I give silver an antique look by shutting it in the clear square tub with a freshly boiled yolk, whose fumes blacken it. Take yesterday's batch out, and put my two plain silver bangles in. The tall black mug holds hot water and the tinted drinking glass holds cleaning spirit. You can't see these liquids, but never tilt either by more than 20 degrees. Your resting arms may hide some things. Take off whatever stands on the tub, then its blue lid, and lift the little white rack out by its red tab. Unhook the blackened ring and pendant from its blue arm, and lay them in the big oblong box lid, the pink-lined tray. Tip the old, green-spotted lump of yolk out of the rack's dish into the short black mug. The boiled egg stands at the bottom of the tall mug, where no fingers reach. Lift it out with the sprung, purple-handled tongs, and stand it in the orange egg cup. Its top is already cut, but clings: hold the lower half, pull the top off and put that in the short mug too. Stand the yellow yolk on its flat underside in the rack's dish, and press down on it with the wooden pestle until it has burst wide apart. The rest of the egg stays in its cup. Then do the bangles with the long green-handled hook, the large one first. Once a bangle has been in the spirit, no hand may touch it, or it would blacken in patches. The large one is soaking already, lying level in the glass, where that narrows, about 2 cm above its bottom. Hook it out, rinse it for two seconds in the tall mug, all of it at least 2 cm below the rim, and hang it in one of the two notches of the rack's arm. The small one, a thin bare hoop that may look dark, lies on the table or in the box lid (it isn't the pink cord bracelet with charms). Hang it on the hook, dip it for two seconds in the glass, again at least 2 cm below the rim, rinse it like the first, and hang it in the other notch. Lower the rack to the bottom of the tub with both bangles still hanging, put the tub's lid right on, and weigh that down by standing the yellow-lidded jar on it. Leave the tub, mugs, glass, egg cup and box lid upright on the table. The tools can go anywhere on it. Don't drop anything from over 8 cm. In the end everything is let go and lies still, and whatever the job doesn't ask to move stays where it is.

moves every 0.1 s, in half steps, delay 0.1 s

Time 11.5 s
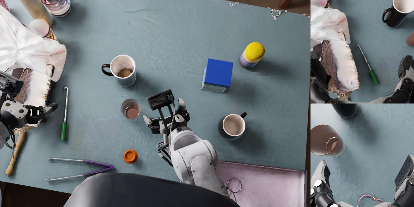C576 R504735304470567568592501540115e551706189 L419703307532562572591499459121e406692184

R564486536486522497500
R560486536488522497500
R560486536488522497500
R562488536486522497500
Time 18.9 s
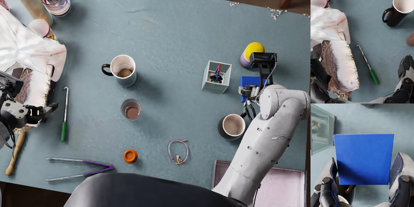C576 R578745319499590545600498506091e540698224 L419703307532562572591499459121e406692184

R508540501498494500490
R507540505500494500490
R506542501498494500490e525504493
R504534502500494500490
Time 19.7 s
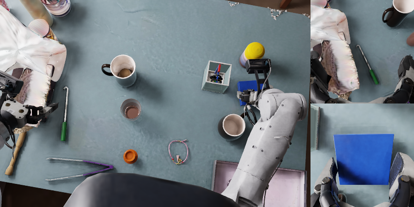C576 R580757320496590544599498512091e547699222 L419703307532562572591499459121e406692184

R502516498
R500516498
R500516500
R500512498
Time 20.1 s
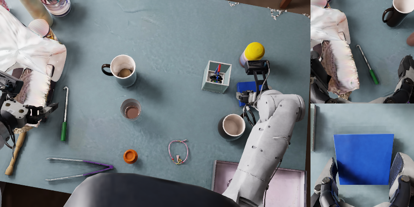C576 R580759320496590544599498512091e547699222 L419703307532562572591499459121e406692184

R500506498
hold
hold
hold
R502500500500498500518
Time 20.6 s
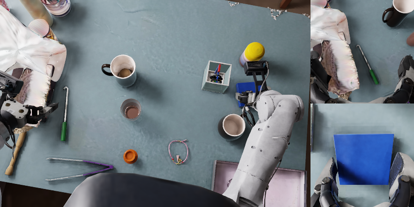C576 R580760320496590544599498512091e547700222 L419703307532562572591499459121e406692184

R502500500500498500518
R500500500500500500515
hold
hold
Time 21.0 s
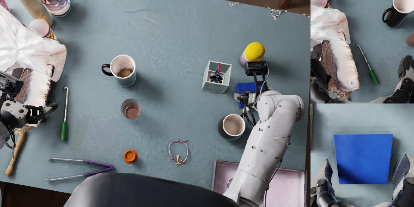C576 R580760320496590544599498512107e548700222 L419703307532562572591499459121e406692184

hold
R499472494500498500460
R499446486500496500460
R499438492502482496460
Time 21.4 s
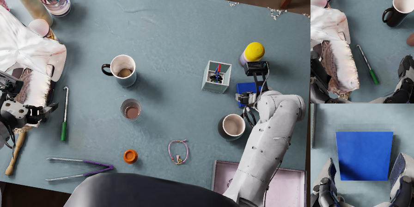C576 R580757319496590543599498513086e547700221 L419703307532562572591499459121e406692184

R497448494501468492460
R498460500501462488461
R500464504501462488474
R498470504501462488489
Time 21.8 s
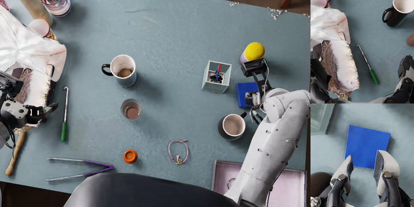C576 R578747317491591541592492539028e550700221 L419703307532562572591499459121e406692184

R501472506501464488500e560498494
R499474506501462488500e572496493
R504478500498460484500
R498480502499462488500
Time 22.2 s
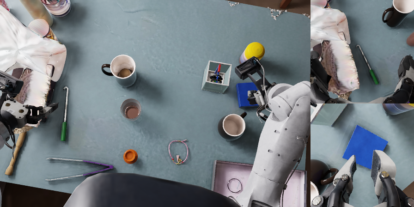C576 R577742318487591539577485562026e561698221 L419703307532562572591499459121e406692184

R495478507499462488500e570484499
R496482504499462488500e600474494
R500484502499462486500
R498488504499462486500
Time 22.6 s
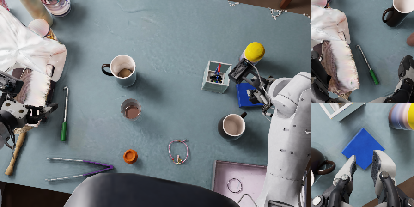C576 R575739319483592534556481580026e575693221 L419703307532562572591499459121e406692184

R495486507501460486500e605434507
R496490504500460484500e604420514
R500492504498460482500
R495494507498460484500
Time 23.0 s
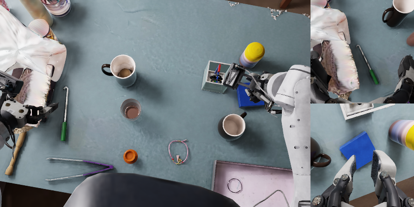C576 R571737320481594529530477593026e592680224 L419703307532562572591499459121e406692184

R493492511499462486500
R495494511498462484500
R495494513500462484500
R495494513501460486500
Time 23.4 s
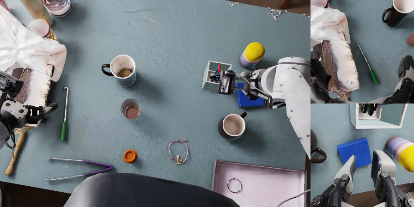C576 R567737322481595524501476597026e600663232 L419703307532562572591499459121e406692184

R495494511501462486500
R495490513500462484500
R485492514501460486500e480432544
R486490516501462486500
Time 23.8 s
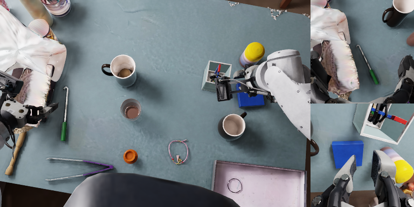C576 R563736324482597519472477593026e600649240 L419703307532562572591499459121e406692184

R489490515501462486500
R483492512499462488500
R483492512499462488500
R483492514501462488500e461450536
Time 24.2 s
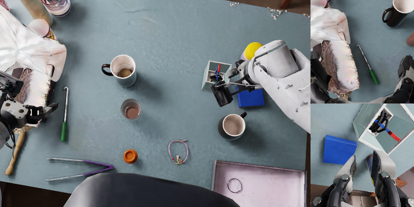C576 R560735326486598514445481582026e594641247 L419703307532562572591499459121e406692184

R483490514501462488500e457446536
R491488513500462484500
R487488515501462486500
R483490514501462488500
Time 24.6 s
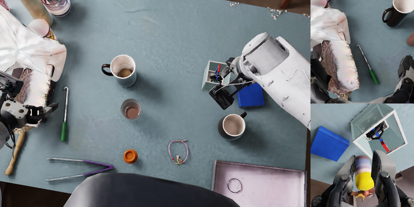C576 R556734328491599510424486563026e586633253 L419703307532562572591499459121e406692184

R483488514501462488500
R485488512501462488500e456470521
R485488512501462488500e456472519
R495492509501478492500
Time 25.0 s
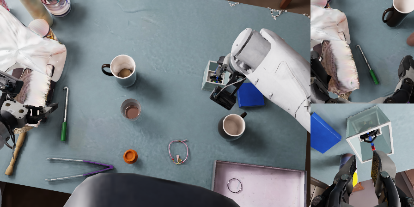C576 R552733329495599509410491543026e580629256 L419703307532562572591499459121e406692184

R495492509499482494500
R493492509499478492500
R489490511501476492500
R487488509501470492500
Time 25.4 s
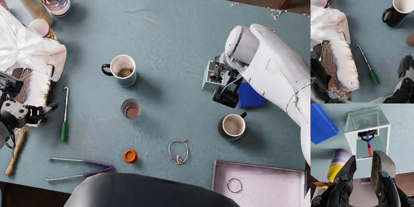C576 R550732331499600508403497525026e574627259 L419703307532562572591499459121e406692184

R487486509501464490500
R491488509501478492500
R498494504500494498500
R502498502
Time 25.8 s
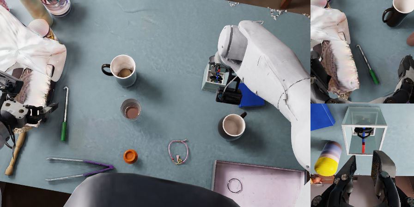C576 R548730331502600508400501509026e571625260 L419703307532562572591499459121e406692184

hold
hold
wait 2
R500518502500504500500
R500532502500508500500
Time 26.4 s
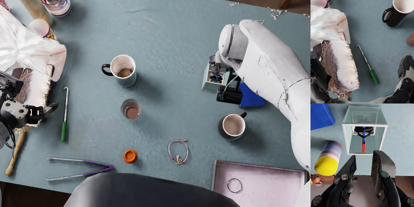C576 R549731332502600508401501510026e570626260 L419703307532562572591499459121e406692184

R498536498500508500500
R496522500
R496516502
R494516505
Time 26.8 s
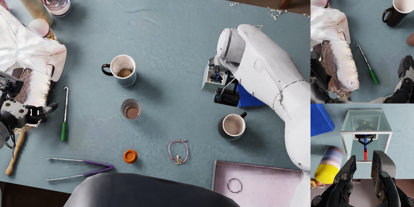C576 R549736332502600508401501514026e570630260 L419703307532562572591499459121e406692184

R494516503
R496514502
R498514502
R498514502
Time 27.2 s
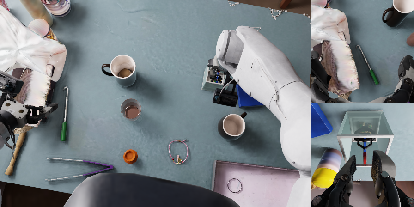C576 R549739332502600508401501514026e569632261 L419703307532562572591499459121e406692184

R498514502
R498510502
R498504502
hold
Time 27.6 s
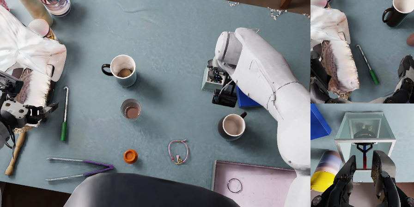C576 R549741332502600508401501514026e568634261 L419703307532562572591499459121e406692184

hold
hold
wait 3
R500500500500500500474
R500500500500500500474
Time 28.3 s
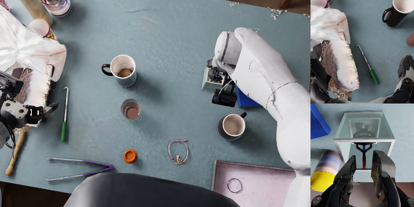C576 R549741332502600508401501514015e568634261 L419703307532562572591499459121e406692184

R500500500500500500485
R500500500500500500495
R500500500500500500495
R500500500500500500495
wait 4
R500474500
R500446500
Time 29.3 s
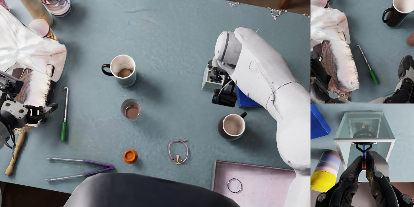C576 R548740332502600508401501514005e568632261 L419703307532562572591499459121e406692184

R500424502
R500422504
R498422502
R498422502
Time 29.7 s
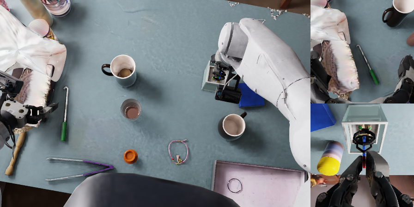C576 R549726332503600508401502514005e570624259 L419703307532562572591499459121e406692184

R498430500502506500495
R498438500502510500495
R495460494500522502495
R493478493500534502495
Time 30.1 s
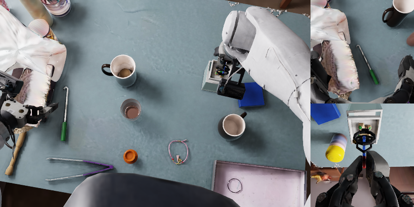C576 R549716332504600508402502520005e572617258 L419703307532562572591499459121e406692184

R493490489500538500495
R491494489500538502495
R491496489500538502495
R493496487500538502495
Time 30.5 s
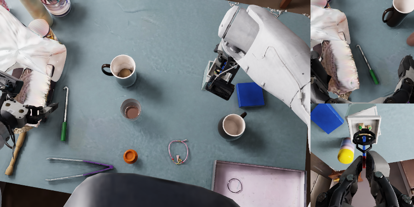C576 R549713331506600507411502546005e573616257 L419703307532562572591499459121e406692184

R491496487500538502495e478476500
R493496487498538502495e456456502
R503492492500538496495
R507492493502538496495
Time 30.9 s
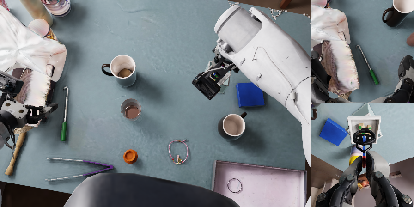C576 R546713328505600505431500572005e568612257 L419703307532562572591499459121e406692184

R503492490500538496495
R501492490500538496495e460472498
R501492490502536496495
R503494490502536498495
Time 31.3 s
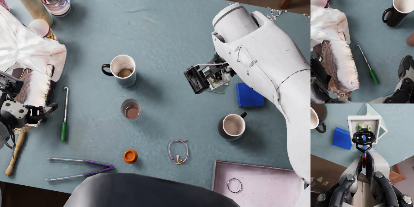C576 R546712326507600503451501587005e561608257 L419703307532562572591499459121e406692184

R499496486500538500495
R497494486500538498495e455478496
R496494484500538498495e453478495
R498494484500538496495
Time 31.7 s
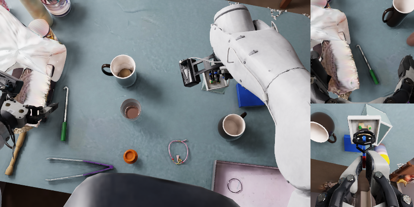C576 R545712323507600501480501598005e554604257 L419703307532562572591499459121e406692184

R500494480500538498495
R496494478500536498495
R495494474500538498495
R491496473500538498495e511488493
